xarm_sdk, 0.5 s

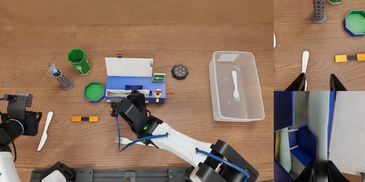R 321 -19 119, 83 6 -55, 54 8 84, 16. L 211 324 212, 57 -6 -82, -9 -100 1, 30. Camera 53 -32 861, 35 1 -94, -1 -100 -1
right.set_servo_cartesian([321.2, -19.3, 118.9, 123.3, 1.7, 95.5])
right.set_gripper_position(151)
left.set_servo_cartesian([211.4, 323.6, 211.8, 179.5, -34.8, -4.9])
left.set_gripper_position(274)

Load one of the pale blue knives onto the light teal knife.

right.set_servo_cartesian([320.5, -14.5, 96.2, 123.9, 3.4, 95.5])
right.set_gripper_position(90)
left.set_servo_cartesian([211.7, 323.4, 212.1, 179.5, -34.8, -4.9])
left.set_gripper_position(276)
